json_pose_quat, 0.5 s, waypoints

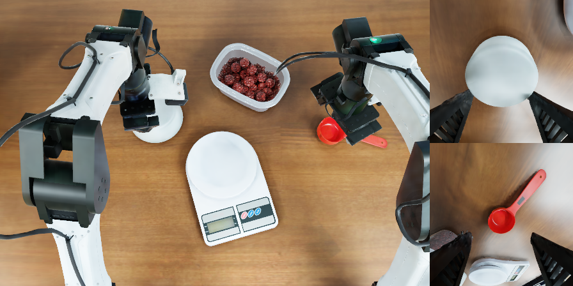R 373 -202 78, -2 0 -100, -87 -49 2, 83. L 411 197 53, -1 1 -100, -98 -18 1, 90. Camera 29 35 897, 34 1 -94, 0 -100 -1
{"right": {"position": [0.373, -0.202, 0.078], "rotation": [0.005, 0.862, -0.506, -0.007], "gripper": 0.083}, "left": {"position": [0.411, 0.197, 0.053], "rotation": [0.001, -0.769, 0.639, 0.007], "gripper": 0.090}}

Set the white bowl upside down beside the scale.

{"right": {"position": [0.375, -0.203, 0.060], "rotation": [0.004, 0.856, -0.517, -0.005], "gripper": 0.084}, "left": {"gripper": 0.095}}
